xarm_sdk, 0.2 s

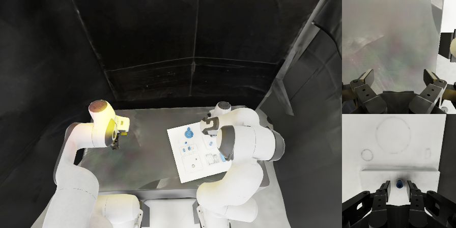R 452 -330 46, -6 0 -100, 19 -98 -1, 30. L 331 248 311, 1 2 -100, -100 3 -1, 85. Camera -85 -27 1222, 52 -1 -85, -5 -100 -2
right.set_servo_cartesian([451.7, -330.3, 46.4, -179.2, 3.4, 11.3])
right.set_gripper_position(299)
left.set_servo_cartesian([330.6, 247.9, 311.3, -179.4, 1.1, -91.5])
left.set_gripper_position(849)

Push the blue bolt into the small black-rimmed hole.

right.set_servo_cartesian([454.9, -331.3, 45.3, -179.8, 3.5, 11.2])
right.set_gripper_position(302)
